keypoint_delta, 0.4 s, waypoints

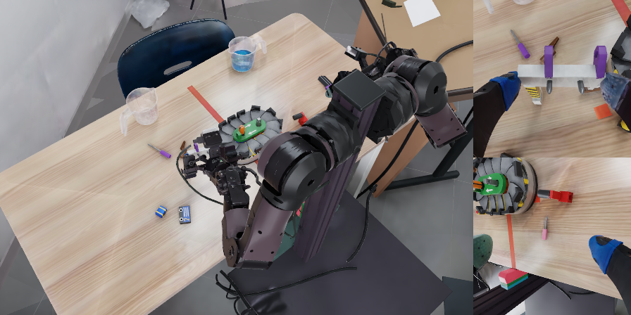R 281 949 806, -66 75 6, 68 57 46, 93. L -98 1007 649, -41 54 74, 91 18 38, 76. Camera 1105, 0 85 53, 100 0 0

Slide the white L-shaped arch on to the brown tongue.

R500500500496497498503502502 L522497512445478488527509503
